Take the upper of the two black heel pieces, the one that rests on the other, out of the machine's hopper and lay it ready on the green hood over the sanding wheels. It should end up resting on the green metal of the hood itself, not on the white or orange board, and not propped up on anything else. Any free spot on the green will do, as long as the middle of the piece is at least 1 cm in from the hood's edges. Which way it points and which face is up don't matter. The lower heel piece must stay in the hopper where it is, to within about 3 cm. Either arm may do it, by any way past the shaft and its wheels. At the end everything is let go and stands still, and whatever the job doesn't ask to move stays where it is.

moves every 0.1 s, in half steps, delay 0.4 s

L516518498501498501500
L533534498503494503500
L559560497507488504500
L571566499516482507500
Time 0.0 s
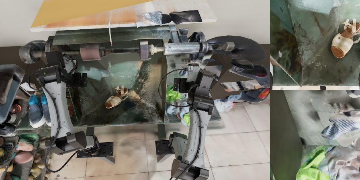C559 R561663365494555583600501506098 L424662360496588547600502505098

L578574503523474508494
L576578511526466508494
L577580519528462508494
L577580522530458507500
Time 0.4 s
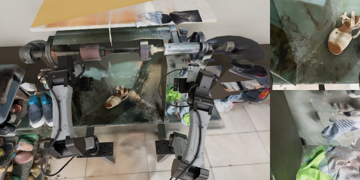C559 R561663365494555583600501506098 L434673357495590543600504503098

L577580522534456505500
L577582522534454505500
L579586522533454504495
L581586520533456504495
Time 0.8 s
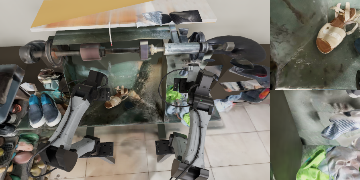C559 R561663365494555583600501506098 L453693354486587547599511509091

L584586518534458502495
L586588515533460501500
L584588512533462501500
L584584512530464501500
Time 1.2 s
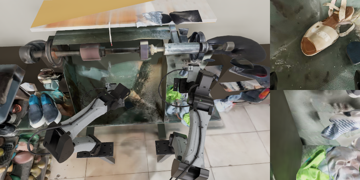C559 R561663365494555583600501506098 L467708354476582551597516520086

L577560516530468498500
L565544516528472497500
L535522512524478498495
L516512510518484501495
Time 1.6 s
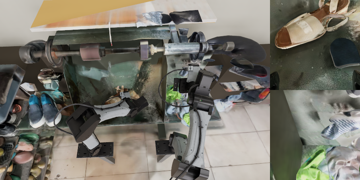C559 R561663365494555583600501506098 L481726353464576554592520533084

L499500507513488504500
L494494506509494506500
L492492506507496507500
L490492504506498508500
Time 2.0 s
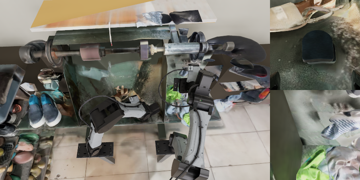C559 R561663365494555583600501506098 L492734354461573557589513544079

L490492504504498510500
L489492503504500510500
L489492503504500510500
L489492503504500510500
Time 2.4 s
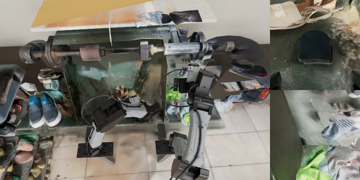C559 R561663365494555583600501506098 L492734355461572557588511546079

L489494503504500510500
L487494502504500510500
L489494503504500510500
L487494502503500511500
L487494502503500511500
L487494502503500511500
L487494502503500511500
L487494502503500511500
L490494502503500508500
L492496500501500507500
L496496499
L496498499
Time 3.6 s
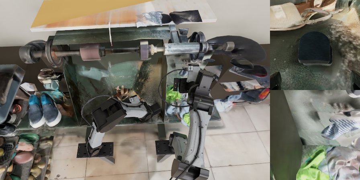C559 R561663365494555583600501506098 L492734355460571558588511547079

hold
hold
hold
L490512513
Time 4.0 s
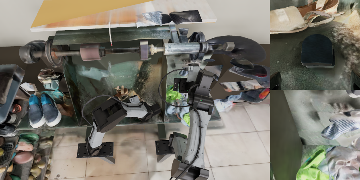C559 R561663365494555583600501506098 L491733355459570559587513547079

L483526528499502501500
L479540541499504499500
L472544546
L479536538
L492530534499508496500
L496528530499508496500
L493528527499506496500
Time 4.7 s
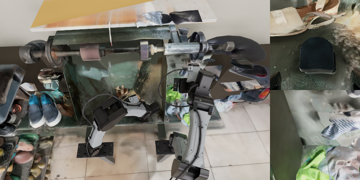C559 R561663365494555583600501506098 L488737359458570558587514547079

L492528523497506497500
L493524518497506497500
L496520513497504497500
L497518511497504497500
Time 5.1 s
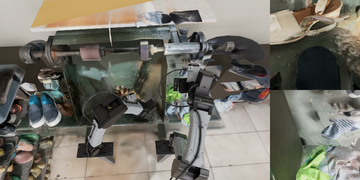C559 R561663365494555583600501506098 L486741364459570559588513545079

L496520510496504496500
L493522513496504496500
L492520509496502496500
L494518506496502496500
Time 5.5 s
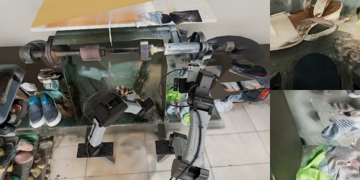C559 R561663365494555583600501506098 L485743366460569560589513544079

L499516501496502496500
L500514500496502496500
L499514499494502497500
L499514499494502497500
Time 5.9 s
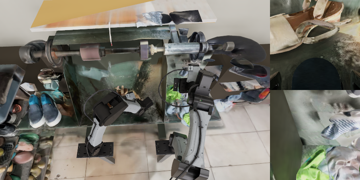C559 R561663365494555583600501506098 L484744368460569560589513544079

L499512499496502496500
L499512499496502496500
L499512499496502496500
L499512499496502496500
L499512499496502496500
L499512499496502496500
L497512497494502497500
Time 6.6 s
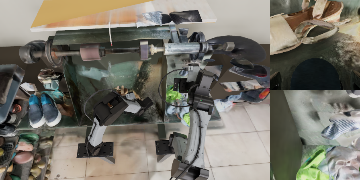C559 R561663365494555583600501506098 L484744368460569560589513544079

L497512497494500497500
L497512497496500496500
L499512499496500496500
L500512500496500496500
L499512499496502496500
L500510500496502496500
L500510500496500496500
L499510499496500496500
L500510500496500496500
L500510500496500496500
L500510500497500494500
L500510500496502496500
L500510500496502496500
L500512500496500496500
L499514501496500496500
L499514501497500494500
L499512501497500494500
L499512501497500494500
L499512501496500496500
L497512500496500496500
L497512500496500496500
L500510500497500494500
L500510500497502494500
L500510500497502494500
L499510499496500496500
L499510499496500496500
L499510499496500496500
L500510500497500494500
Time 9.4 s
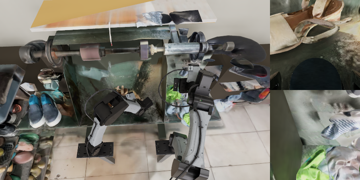C559 R561663365494555583600501506098 L484745368460569560589514543079

L500510500497500494500
L501510501497502494500
L500510500496502496500
L500510500496500496500
L499510499496500496500
L499510501496500496500
L501510501497500494500
L501510501497500494500
L501510501497500494500
L501510501497502494500
L500510500497502494500
L497508500
L497508500
L499506499
L499506499
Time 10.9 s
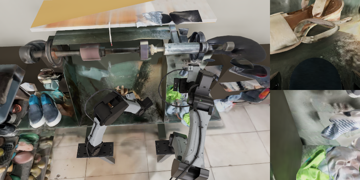C559 R561663365494555583600501506098 L484745368461570560589513543079

L499506499
L499506499497500497460
L499506499497500497460
L499506499497500497478
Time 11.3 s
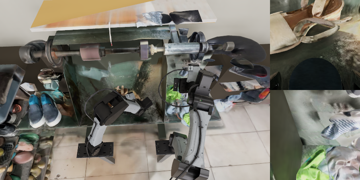C559 R561663365494555583600501506098 L484745368461570560589513543079

L499506499497500497485
L500506500497500497485
L499506499497500497485
L499478499
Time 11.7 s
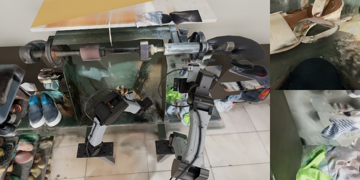C559 R561663365494555583600501506098 L484745368461570560589513543054

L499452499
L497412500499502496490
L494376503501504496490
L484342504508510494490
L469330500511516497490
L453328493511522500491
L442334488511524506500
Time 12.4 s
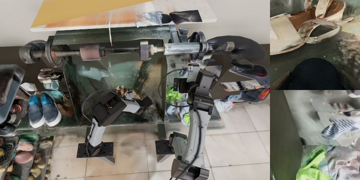C559 R561663365494555583600501506098 L484735367462571560590512542051

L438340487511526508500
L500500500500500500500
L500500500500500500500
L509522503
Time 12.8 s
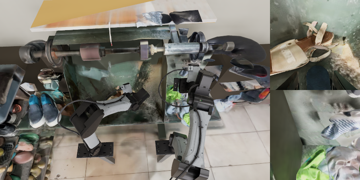C559 R561663365494555583600501506098 L479710368470567568593504537039

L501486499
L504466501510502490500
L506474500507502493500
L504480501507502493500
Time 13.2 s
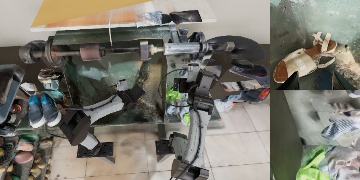C559 R561663365494555583600501506098 L476708368468567567593509535039

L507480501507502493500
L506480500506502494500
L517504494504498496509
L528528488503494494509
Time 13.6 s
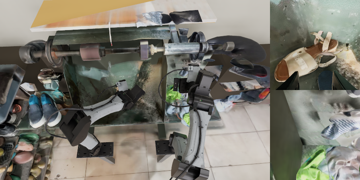C559 R561663365494555583600501506098 L476706368469567568593507535039

L546570478499490499521
L558602473497484500516
L558606473497482500520
L555590478501478496512
L544554490506480491511
L534532494508484491505
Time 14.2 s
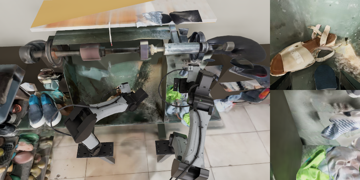C559 R562663365494555583600501506098 L482717364466569564593511536063

L516510496507488493500
L507498499507492496500
L503492500506496497500
L503490503
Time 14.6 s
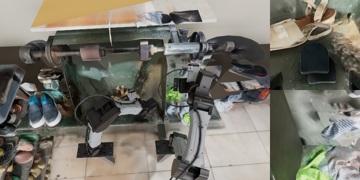C559 R562663365494555583600501506098 L489731361461570560590513543078

L504490501
L504490501
L504490501
L503490503
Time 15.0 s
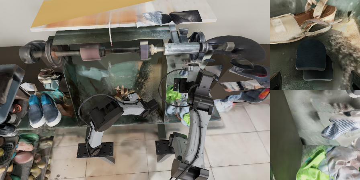C559 R562663365494555583600501506098 L490732360461570560588510546078

L503490503
L503492503
L503492503
L503492503
L503492503
L504492501
L503492500
L500494500
L500496500
L499496501
L499496501
L500496500
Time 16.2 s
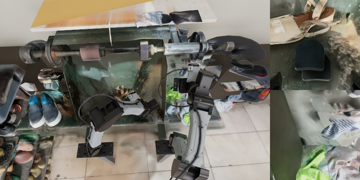C559 R562663365494555583600501506098 L490732360461569561588510546078

L500496500
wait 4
L492512511
L483528523499502499500
L475546534
L468556536494504500500
L476552530494506500500
L488546524496508499500
L495540520496508496500
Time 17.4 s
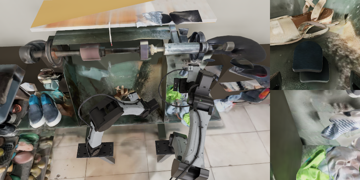C559 R562663365494555583600501506098 L489733362462569561589508546078

L493540518494506497500
L490538516493506496500
L490536513493506496500
L492532506493506496500
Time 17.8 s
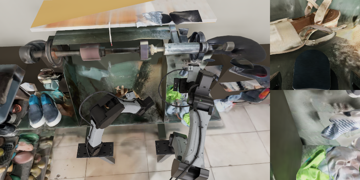C559 R562663365494555583600501506098 L485738367461569562589510545078

L494530506494504497500
L494532506494504497500
L492534506493504499500
L490532504493504499500
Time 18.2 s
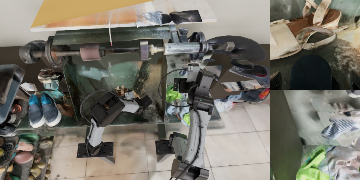C559 R562663365494555583600501506098 L484741369462569562589510544078

L493526501493504499500
L496522499494502497500
L496520496494502497500
L496520496494502497500
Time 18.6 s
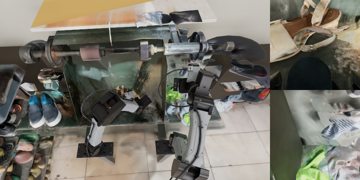C559 R562663365494555583600501506098 L483743371462569562590510543078

L496520496494502497500
L494520494494502497500
L493520496493502499500
L494520494493502499500
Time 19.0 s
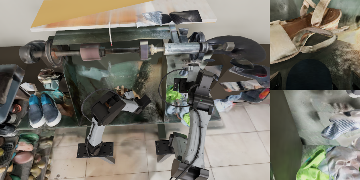C559 R562663365494555583600501506098 L483743371463569562590510543078

L494520494493502499500
L494520494493502499500
L494520494493502499500
L494520494493502499500
L494518497494502497500
L496512499
L501506501
L504502501
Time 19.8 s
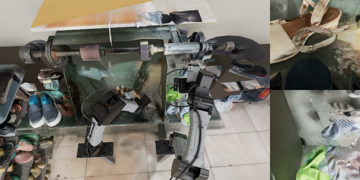C559 R562663365494555583600501506098 L483744370463570561590510542078

hold
hold
hold
L500504500
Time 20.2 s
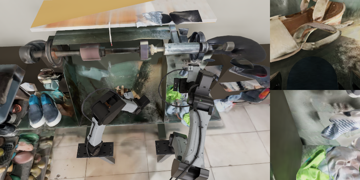C559 R562663365494555583600501506098 L482746370464571560590511542078

L497506500
L497506500500500500460
L499504501500500500460
L499502501500500500478
L500500503500500500484
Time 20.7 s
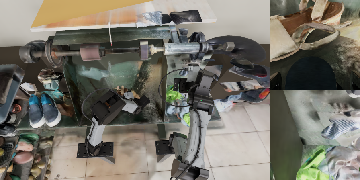C559 R562663365494555583600501506098 L482746370464571560590510542070

L500500503500498500484
L499500501500498500484
L499474501
L499450499
